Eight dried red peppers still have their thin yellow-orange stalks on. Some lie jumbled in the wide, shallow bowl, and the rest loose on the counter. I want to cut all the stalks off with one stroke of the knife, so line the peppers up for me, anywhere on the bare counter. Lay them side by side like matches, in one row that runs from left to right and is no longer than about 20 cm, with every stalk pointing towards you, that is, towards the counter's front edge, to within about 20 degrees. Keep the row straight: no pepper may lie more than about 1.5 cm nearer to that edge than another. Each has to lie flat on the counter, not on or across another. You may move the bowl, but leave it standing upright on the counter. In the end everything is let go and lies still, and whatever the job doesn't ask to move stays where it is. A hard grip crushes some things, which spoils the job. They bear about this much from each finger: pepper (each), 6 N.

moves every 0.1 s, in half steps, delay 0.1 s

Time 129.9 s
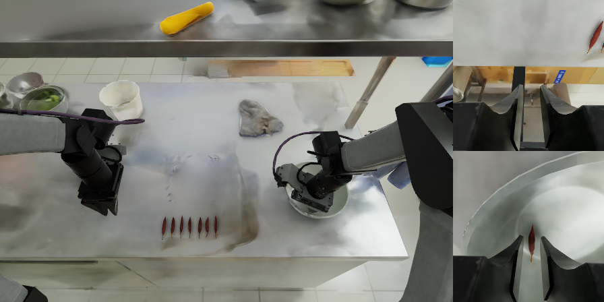C555 R559673320476597507536502593018 L426647310499600499600501499020

R500498500498498500492
R501500494
R502502492
R502502492
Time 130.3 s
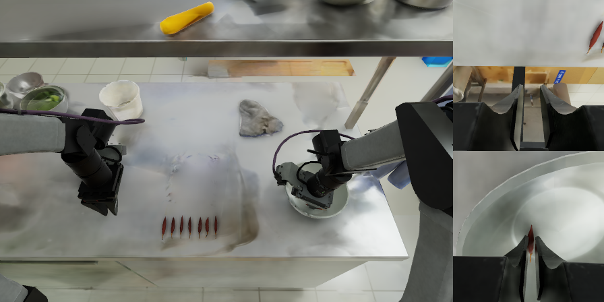C555 R559672321477597508536501593008 L426647310499600499600501499020

R502500492
R501500494
R501500496
hold
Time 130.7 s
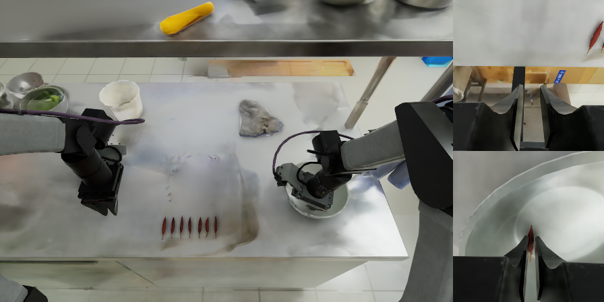C555 R559673320477597506536503593008 L426647310499600499600501499020

R500494500502500500500
R500490502
R500480502506500501500
R499470504508502502500
R499458504512502500500
R499444504514502501500
R500440502516504501500
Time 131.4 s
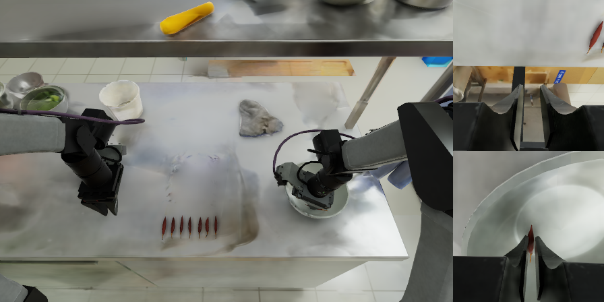C555 R559671320477597508536501593008 L426647310499600499600501499020

R499442504516504501500
R500460498512504502500
R501474496508504502500
R501484496504504501500
